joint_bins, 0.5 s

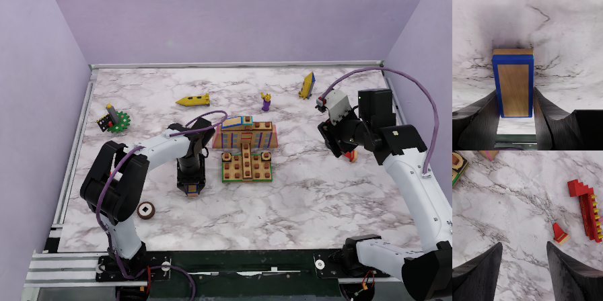R joints 8 66 65 -47 -11 -30, 293 -247 207, 62 28 -74, 60 -77 21, 48. L joints -32 102 63 -51 -1 -33, 227 147 16, 0 0 -100, 4 -100 0, 31. Camera -166 52 944, 50 -1 -87, -1 -100 0

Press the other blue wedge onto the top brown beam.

128 128 128 128 128 128 147 124 115 151 93 129 161 0
